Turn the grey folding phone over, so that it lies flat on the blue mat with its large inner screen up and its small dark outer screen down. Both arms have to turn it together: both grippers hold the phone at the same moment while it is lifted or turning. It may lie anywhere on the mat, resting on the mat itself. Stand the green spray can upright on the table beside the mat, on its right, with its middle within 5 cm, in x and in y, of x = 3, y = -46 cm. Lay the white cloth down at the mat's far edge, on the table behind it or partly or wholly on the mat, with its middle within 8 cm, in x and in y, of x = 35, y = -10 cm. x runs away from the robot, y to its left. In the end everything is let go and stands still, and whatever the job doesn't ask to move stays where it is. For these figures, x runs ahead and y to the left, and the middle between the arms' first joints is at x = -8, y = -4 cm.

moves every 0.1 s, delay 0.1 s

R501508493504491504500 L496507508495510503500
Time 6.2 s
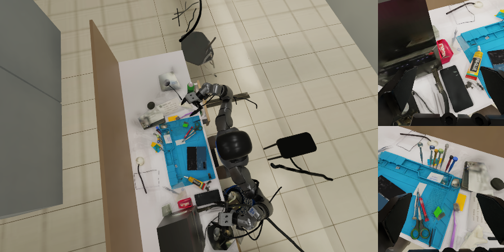C572 R497719343436561453441500581082e557714367 L530724211421560512513498599082e595719219

R502515486508482508500 L492513517490521506500
R503521482512476511493 L488518523485528508492
R503522480513473512493 L487519525483531508492
R503523480513473512492 L488520526483532509492
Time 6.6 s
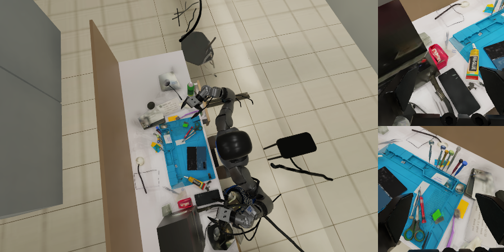C572 R498723339440559446429492570079e561717365 L528728215420556521530507595079e597722221

R503523479513473512495 L488521526483532509500
R504523479513473512494 L489521526483532508494
R505523479513473512500 L489521526483531508495
R505523479513472512494 L490522525484530508493
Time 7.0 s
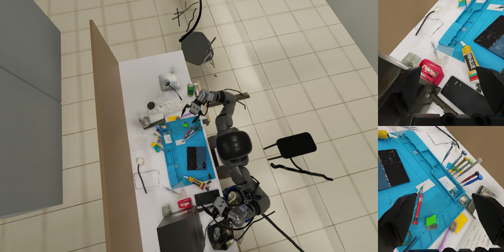C572 R499731333450558436414473544070e563723363 L523734224425553540560529574070e596728222

R505523480513473512495 L490522526484531508495
R505524481513473512494e494502501 L491522527484532508494
R506525480512473512500e493499502 L491522527484532508500
R506524479512472512494 L492522526484531508494
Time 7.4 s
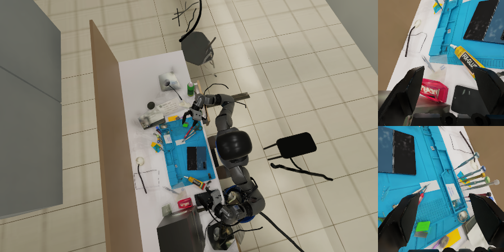C572 R501740326464562430411455506062e560727362 L519742233438555556578550538062e589732219

R506523479511473512500 L493522526484531508495
R506522480512473512494 L493523526485531508493
R507523480512473511500 L493523526485532508495e470498487
R507523480512472512494e480498503 L494523525485531507494e468498489
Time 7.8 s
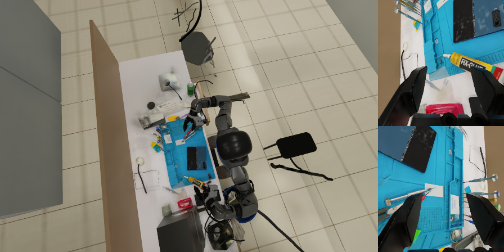C572 R501748320476567430422444473054e555728363 L515749241454560565578562498054e580734216

R507524481512473511500e479498503 L494523525485531507500
R507524481511473511494 L494523525485531508494
R507523480510473512500 L495524524484531507495
R508523481511473512494 L496524524484531507493
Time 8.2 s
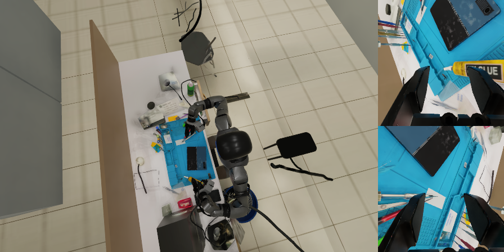C572 R502756314488574434444440443047e547729363 L511756250471569567563566459048e567735213

R508523481512473511500 L495523524484531507495
R507523481512473511494 L494523523484531507494
R508524481512473511500 L494523522484531508495e460499509
R508525482512473511494 L493523520484531508493e461495511
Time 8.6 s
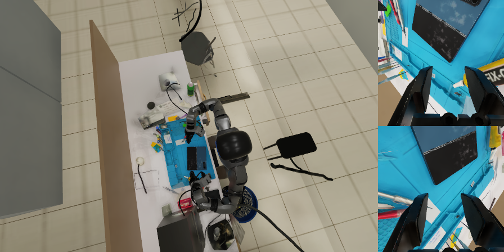C572 R503764307497582442474443422040e538733360 L507764258488578561536561429040e552739216

R508524483512472511500 L494523520484531508495
R506516489508481507500e484502492 L497515514491520505500
R505508496504491503500 L500507504495509503500
R504501499500497501500 L500499500498503502500
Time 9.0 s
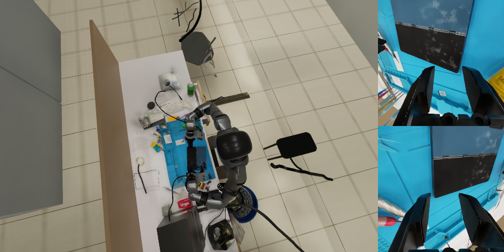C572 R504771303502588452502452412036e531736356 L506771264499586551509551414035e541738221

R501497497 L498496502
R500497497 L498495502
R500496498 L497494502
R500497498 L499496502
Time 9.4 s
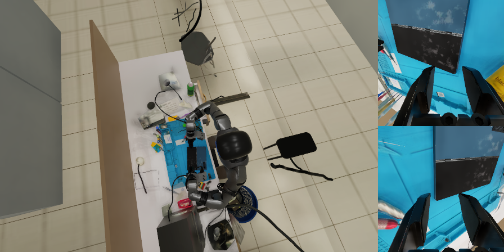C572 R505771303502588452502452412036e531735356 L506771264499587549507549413035e541738221

R501498498 L499497502
R500498499 L500498501
hold
hold
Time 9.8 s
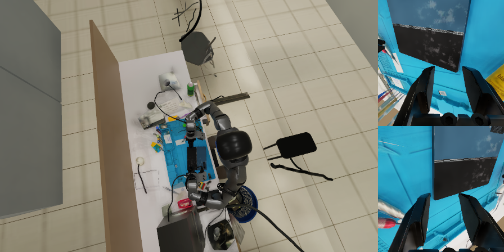C572 R505771303502588452504452412036e531735356 L506771264499587550506550413035e541738221

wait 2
R500506498 L500506500
R501511497 L501511500
R500515497 L501514499
R501514499 L501513498
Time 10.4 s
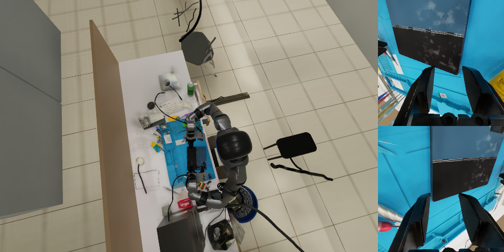C572 R505771302502587451504451413036e531736356 L506772265499586550505550414035e541739221

R502513500 L500511498
R502511501 L500509499e501501500
R502511501 L500510499e501500500
R501511501 L501511498
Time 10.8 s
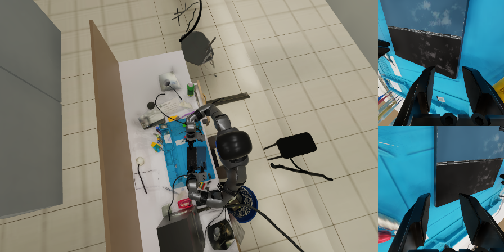C572 R505775301501587451504451413036e532738354 L506775265498586551504551414035e542741222

R502511500 L500512497
R502509501 L501510497
R502507500 L501509496498499498500
R502507500 L501507495498498498500
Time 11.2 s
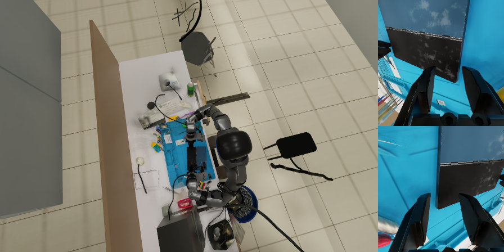C572 R505776301501587451506451413035e532739354 L506776266498585552504552415034e542741222

R503507500502501498500 L501506495497498499500
R503506500 L501506496497498499500
R502506500 L501506496497499499500
R501506500501502498500 L501506496497499498500
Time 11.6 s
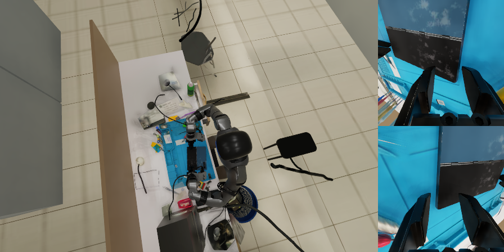C572 R505776301501587451507451413035e532739354 L506776266498585552504553415034e542741222

R502506500501502498500 L501506496497499498500
R502506500501502498500 L501506496497499499500
R502507500501502498500 L501505496
R502507500501502498500 L501505496
R502507500501502498500 L501506496498499498500
R502507500501502498500 L501506496498499498500
R502507500501502498500 L501506496498499498500
R502507500501502498500 L501505496497499499500
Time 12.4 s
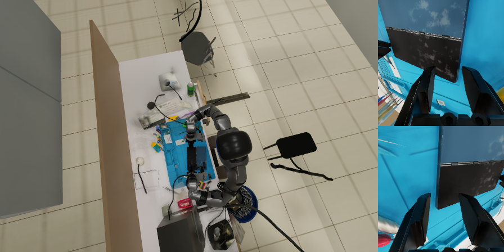C572 R505776301501587451507451413035e532739354 L506776266498585553504553415034e542741222

R503506500501502498500 L501505496497499499500
R501502498501502498500 L500502499497499499500
R500499496501502498500 L498499501497498499500
R501499494501502497500 L498500502498498499500
R501500494 L499501503
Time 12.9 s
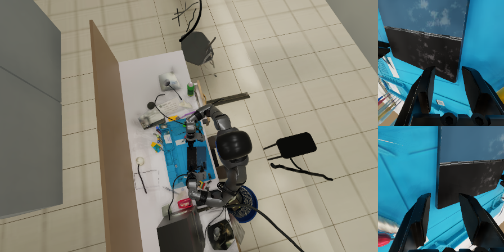C572 R504776301501588452505452412035e532739354 L506777266498586551505551414034e541741223

R503501493 L500501505
R502502493 L500502507
R502502492 L500501509
R502502492 L501501510
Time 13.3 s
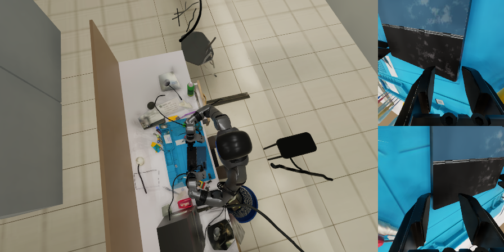C572 R504776299502588452504452412035e531739353 L505777266497587549506549413034e541741223

R503501490 L501501511
R503500489 L501500513
R502498488 L501499514
R502497487497500499500 L501497515503500498500
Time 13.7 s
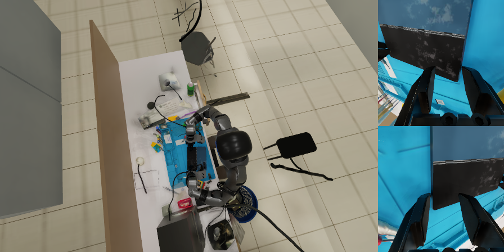C572 R504777299502590456505456411035e530740352 L505777266497589546505547412034e541741223

R502497487496500499500 L501497515504500498500
R502497487495500499500 L501498515505501498500
R502497487495501499500 L501497515506501499500
R502497487494501499500 L501497514506501499500
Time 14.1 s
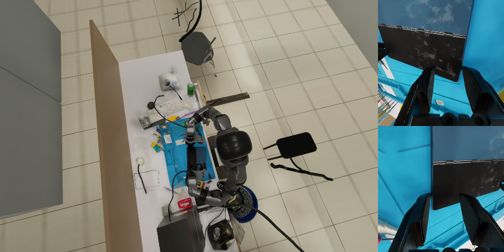C572 R504777299501591458505458410036e530740351 L505777266498590544506544411034e540741223

R502497488494500499500 L501497514506500499500
R502497488494500499500 L501497514506500499500
R502497488494500499500 L501497515506501499500
R502497488494500499500 L501497514506501499500
R502497488494500499500 L501498514506501499500
R502497488494500499500 L501497514506500499500
R502497488494500499500 L501497514506500499500
R502497488494500499500 L501497515506500499500
R502497488494500499500 L501497514506500499500
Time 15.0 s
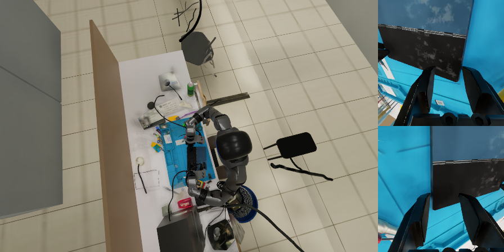C572 R504777299501591458505458409036e530740351 L505777266498590544506544410034e540741223

R502495487494500499500 L501496515506501499500
R502494486494500499500 L501494516506501499500
R502491485494500499500 L501491517506501499500
R501488485494500499500 L501489517507501500500
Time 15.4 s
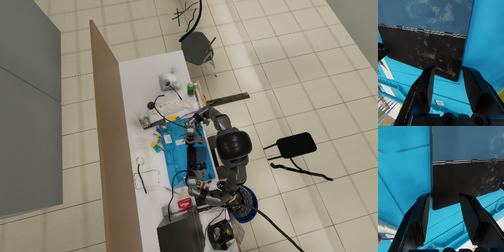C572 R504777299501591458504458409036e529740351 L505777266498590543507543410035e540741223

R500484484493499499500 L501484516507502500500
R500482484493498498500e488491502 L501480517508503500500
R499478484492497498500e484487503 L500476516509501500500
R499476484492495498500 L500474516509500500500e495486492
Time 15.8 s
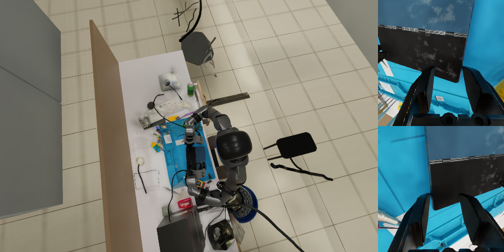C572 R502773298500591459504459409036e527738351 L504774266498591542509542410035e539739223

R499474482491494497500 L499472515508498501500e496484491
R497474483492492497500 L498472516509497501500
R495476485494492497500 L498473518510496500500
R494476484493491497500e478480495 L496471516510496500500
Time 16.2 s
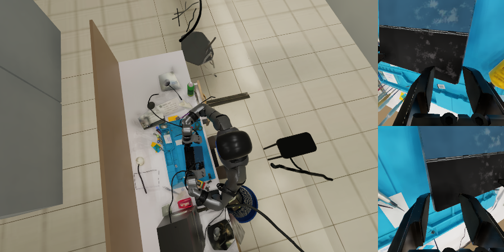C572 R498766297502591459509459409036e520733351 L503768265494591541514541410035e538734219

R494476483493491496500e478478494 L493470515510495501500e494485496
R494477483492491495500 L491470515510495502500e493483495
R494479482491492498500 L491474514508496504500
R493480484492493502500 L491475516508498506500
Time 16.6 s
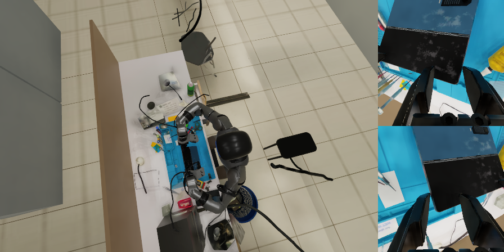C572 R493760295505591459517459410036e513726350 L500761264490591540522541412036e537730217

R493480484491495507500e494490498 L489476515507500512500
R493481483489496511500e498493501 L488477513505502516500
R494483483488496515500 L486478513504503521500
R493482482488496517500 L487479511503503522500
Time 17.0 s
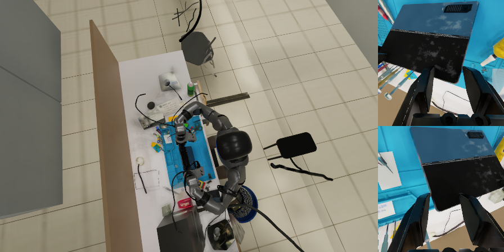C572 R490756295499591458524460412036e511722349 L498757264481590538521542412036e537728217

R493481482487497519500 L487480512503504523500e504498497
R492482482487497519500 L487481512503504523500
R493483483487497520500 L488484513502505522500
R493484483488496520500 L489485513502505522500
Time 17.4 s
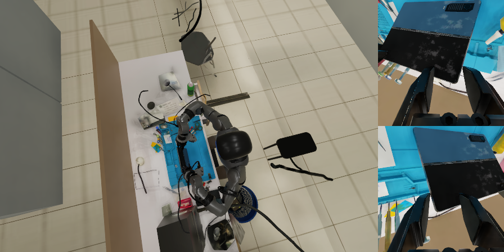C572 R486753293479585453535461415036e514725351 L493753262459585532510539409036e540727215

R496484484488496520500 L493485514502505523500
R499485485488495520500 L496485514502505523500
R508489488488495521500 L504489516501506523500
R514492490488495521500 L510492517501506523500
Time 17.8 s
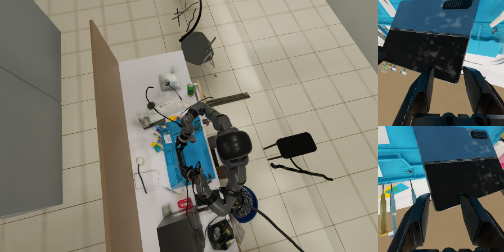C572 R484752293460575448544466417036e520730353 L491752262441576527501535406036e544730214

R519493491490495519500 L515493519501506521500
R521494492492494516500 L517494519501507518500
R521495491493493512500 L517496519502508514500
R517496490494493507500 L513496518503508509500
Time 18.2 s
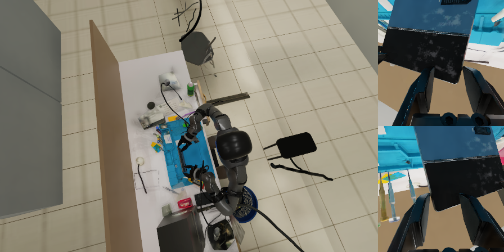C572 R487751294445561444550471419036e531737354 L494752263425562524494529405036e551735214

R516497490495493505500 L512497518503507506500e509513506
R516498490495493503500 L512499518503507505500e509514507
R517498490494494503500 L513499517504507505500
R517498490495494503500e517512493 L513499518503508504500
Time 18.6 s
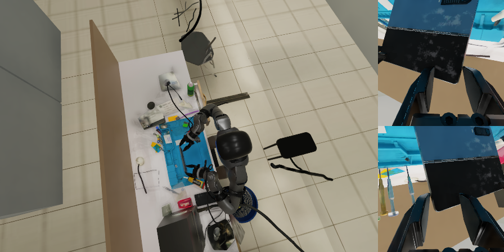C572 R489751294441557442553473420036e536740355 L496752263421557522492527404036e555738215

R516498490495494503500e517511493 L513500518503508504500
R516499491496493503500 L513501517503508504500
R515499490496493502500 L512500517504508503500
R513499490496494501500 L510500517504508501500
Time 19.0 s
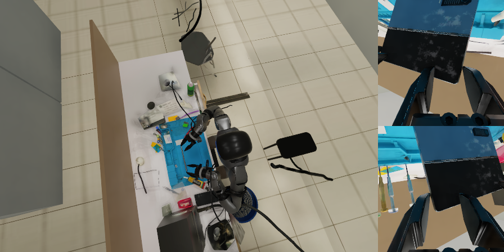C572 R492751295438553441555475420036e542742353 L498752264418553522490525404036e558740216

R511499489496494499500 L509500516504508500500
R511499489496494498500 L508500516504508500500
R511499489496494498500 L508500516504508500500
R511499489496494498500 L508500516504507499500
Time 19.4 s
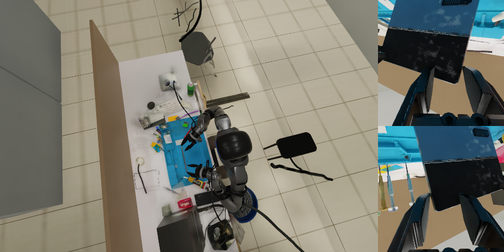C572 R492751295437551441555476420036e544743353 L499752264417551522489525404036e560742217

R511499489496494498500 L508500516504507499500
R511499489496494498500 L509500516504507499500
R511499489496494498500 L509500516504508499500
R511499489496494498500 L509500516504508499500e500500500
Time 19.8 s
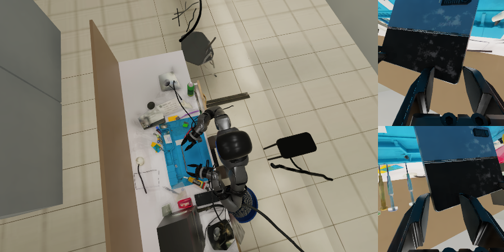C572 R492751295437551441556476420036e544743353 L499752264417551522489524404036e560742217

R511499489496494497500 L509500516504508499500e499498498
R511499489496494497500 L508499517505508499500
R511499489496494497500 L508500517505507499500
R510499488496494498500 L508500517505507499500
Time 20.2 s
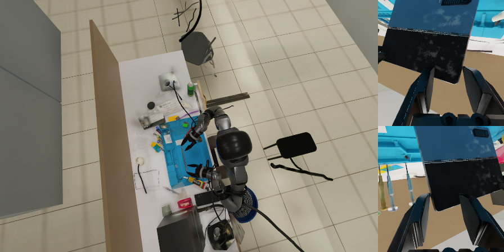C572 R492751295437551441556477420036e544743353 L499752264417551522489524404036e560742217

R512501491496494498500 L511502515504508499500
R514503493496494498500 L514504514504508499500
R515505498496495496500 L517506510504508497500e520537539
R515507502498495493500 L519507506503507495500e519536544
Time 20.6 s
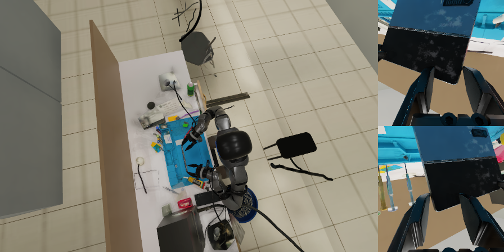C572 R493751295438550440556476421036e545743353 L499752264417550523489527404036e562744219

R515509506500495491500 L521509503502508493500
R515510508500496489500 L521511500500508492500
R514507515501499488500 L515508500501504491500
R511501522502501489500 L509505501502502492500
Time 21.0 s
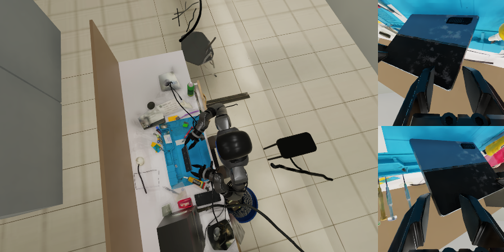C572 R498754298447555436558469425036e549739357 L505755264423556531486532406035e568752228

R506498520496501482500 L505504503503501494500
R501497515489502475500 L504505504503501496500
R498498513485504470500 L503504503e500505507
R497499512484505468500 L503503503e499505508
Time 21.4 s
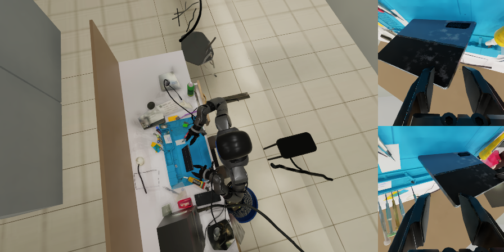C572 R500754304460563434550454426036e548731362 L507755264426559532487534407035e568751227

R497500512484505468506 L503503502
R497501512484505468506 L503504501
R497503512485504467506 L502503502
R496503512485504467500 L501502501
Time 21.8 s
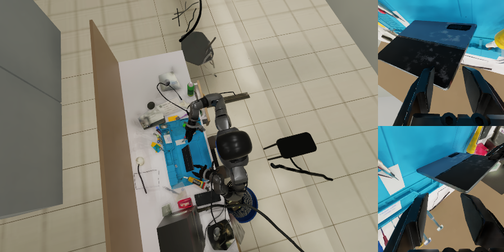C572 R499753308480562424525428435041e541724365 L507756265426559533487535407035e568752228

R496506510486506467500
R496509509488507466500 Le497505507
R496512506490508466505 Le496506508
R497514504492509465505
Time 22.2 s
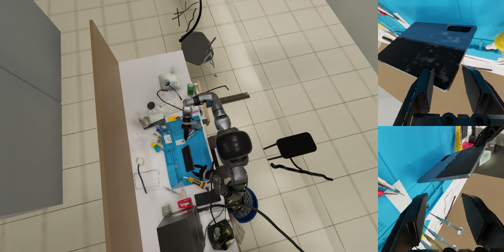C572 R497754310495555416497416446043e533720364 L507756265427560533487534407035e568753229

R499516501494510464500
R499516500495510464500
R500516498495510464500
R501515497495510465500
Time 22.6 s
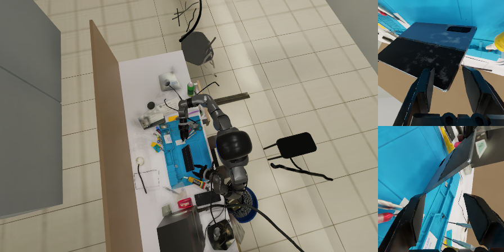C572 R495758309509545411455422457047e523720359 L507756265427560533487535407035e567754231

R502515496495510465500 Le495505508
R502514496495510465500 Le495505509
R502513496495510466500
R501512496495510466500
